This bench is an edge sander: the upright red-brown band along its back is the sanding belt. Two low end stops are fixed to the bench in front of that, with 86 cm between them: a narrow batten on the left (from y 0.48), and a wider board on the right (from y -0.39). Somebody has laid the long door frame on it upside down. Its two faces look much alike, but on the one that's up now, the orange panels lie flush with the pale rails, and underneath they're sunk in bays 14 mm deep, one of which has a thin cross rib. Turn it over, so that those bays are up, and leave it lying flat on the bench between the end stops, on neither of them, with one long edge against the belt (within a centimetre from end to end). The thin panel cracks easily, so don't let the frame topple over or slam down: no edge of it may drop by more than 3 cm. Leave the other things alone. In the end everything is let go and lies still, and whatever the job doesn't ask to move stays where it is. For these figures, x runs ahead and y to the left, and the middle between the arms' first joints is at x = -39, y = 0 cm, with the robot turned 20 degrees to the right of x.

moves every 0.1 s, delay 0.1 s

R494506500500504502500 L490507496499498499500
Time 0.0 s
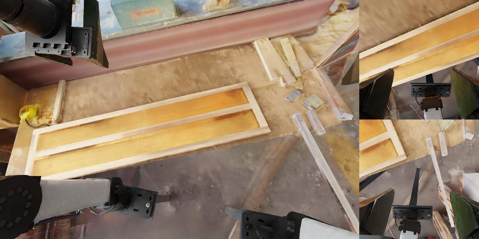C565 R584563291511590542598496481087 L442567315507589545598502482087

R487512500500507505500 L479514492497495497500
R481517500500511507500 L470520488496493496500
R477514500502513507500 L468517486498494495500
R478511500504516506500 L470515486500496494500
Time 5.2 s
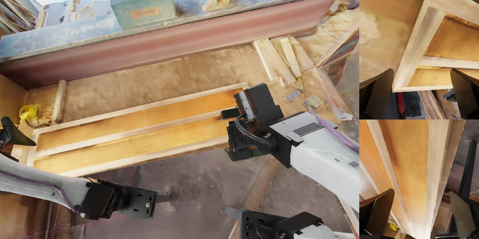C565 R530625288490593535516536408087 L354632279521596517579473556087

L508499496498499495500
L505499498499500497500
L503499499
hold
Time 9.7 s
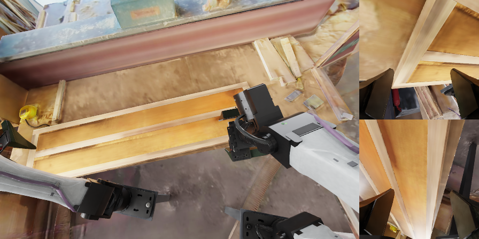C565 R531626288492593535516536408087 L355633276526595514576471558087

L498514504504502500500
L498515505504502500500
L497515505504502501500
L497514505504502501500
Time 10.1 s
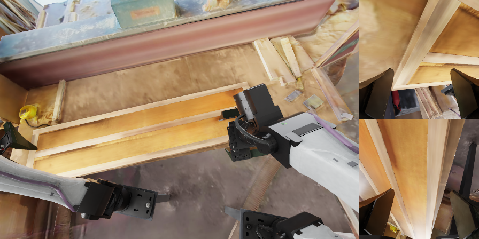C565 R531626288492593535516536408087 L355635276528595513575470559087

L497513505504502501500
L497512505504502501500
L497511505504502501500
L497511505504502501500
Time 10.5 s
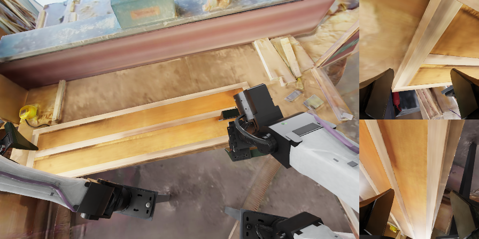C565 R531626288492593535516536408087 L355636276528595513575470558087

L497509505504502501500
L497506504503501501500
L498502503
hold
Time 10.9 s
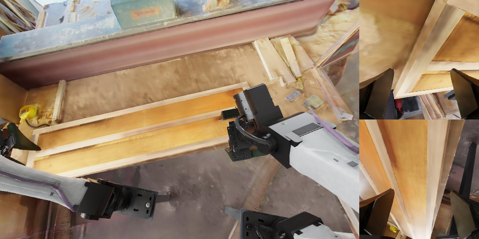C565 R531626288492593535516536408087 L354638277527595516577469556087

hold
hold
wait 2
L505500500
L509500500
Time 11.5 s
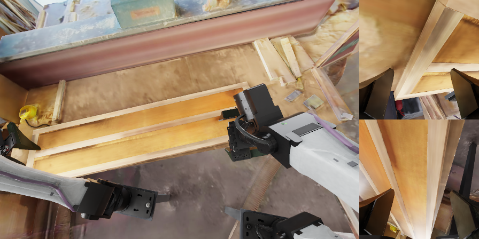C565 R531626288492593535516536408087 L354639277527595516577469556087

L513499501499499500500
L517498503
L521498504
L521498504
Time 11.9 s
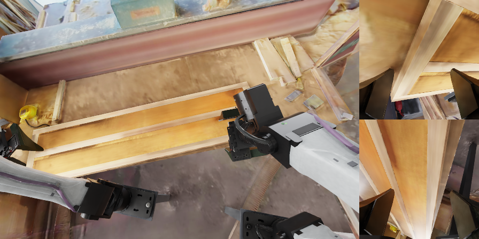C565 R531626288492593535516536408087 L357639276526595516577469556087

L523498507
L524498509
L530498510499498496500
L536497511499497494500
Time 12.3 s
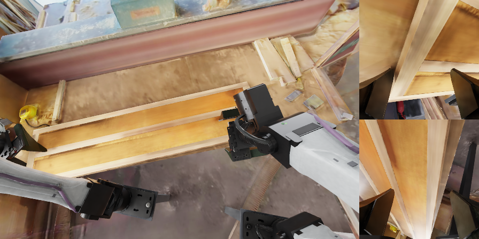C565 R531626288492593535516536408087 L359640276521596516579473555087

L541496512499497492500
L546496513499497490500
L548496514499496489500
L549495513500496489500
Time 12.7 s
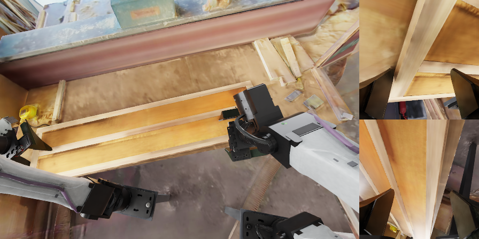C565 R531626288492593535516536408087 L363640278518597515581476554088

L549495513500495489500
L548495512500495489500
L542495511500495488500
L540495510500495488500
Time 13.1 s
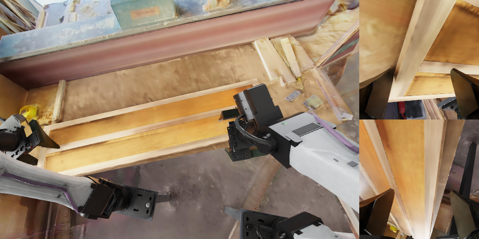C565 R531626288492593535516536408087 L370640279518597515581477554088

L538494510501495489500
L539494510501496489500
L541494510500496488500
L539494509500496488500
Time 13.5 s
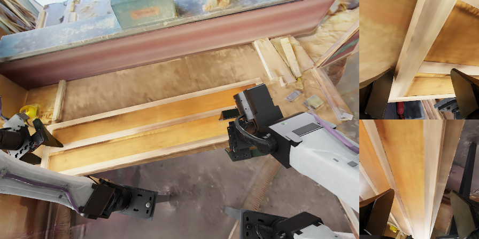C565 R531626288492593535516536408087 L372640280517597515581477554088

L538494509500496488500
L538494508500496488500
L538493508500496488500
L536493507500496488500
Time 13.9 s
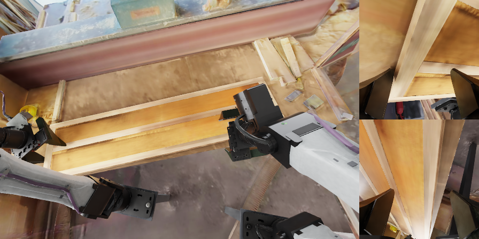C565 R531626288492593535516536408087 L375640281518597515581477554088

L533494506500496489500
L531494505500496489500
L531494505500496489500
L531494505500496488500
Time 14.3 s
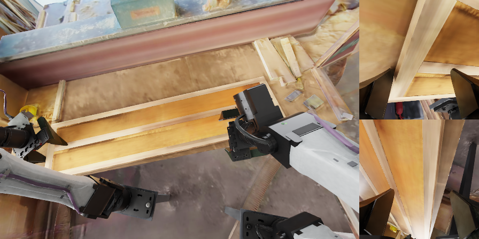C565 R531626288492593535516536408087 L376640282517597515581477554088

L531494505500496488500
L531494505500496488500
L531493505500496488500
L529494504500496489500
L527494503500497489500
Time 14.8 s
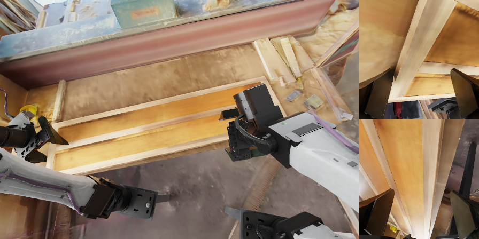C565 R531626288492593535516536408087 L377640282518597516580476555088

L524494502500498490500
L518495500499498492500
L511496497498499495500
L507497496498499497500
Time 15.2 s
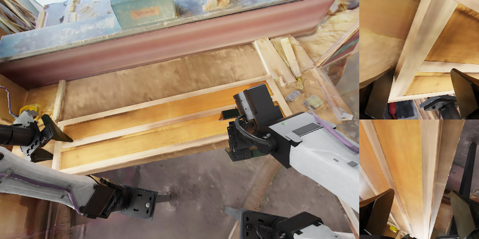C565 R531626288492593535516536408087 L382639284524596517577471556088

L507497496498499497500
L507497496498499497500
L507497496498499497500
L507497496498499497500
L507497496498499497500
L507497496498499497500
L507497496498499497500
L507497496498499497500
L507497496498499497500
L503491496499499496500
L499485495499498496500
L496480494499497495500
L494475495500496495500
L495475491500493497500
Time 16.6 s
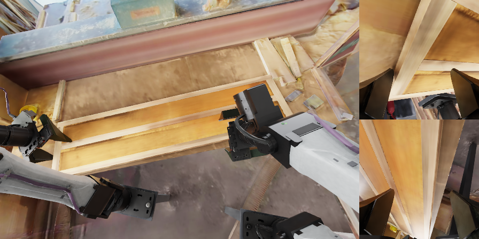C565 R531626288492593535516536408087 L382638283526595518576469558088

L497478486499490499500
L501480477498484500500
L505478469498480500500
L509478465498476501500
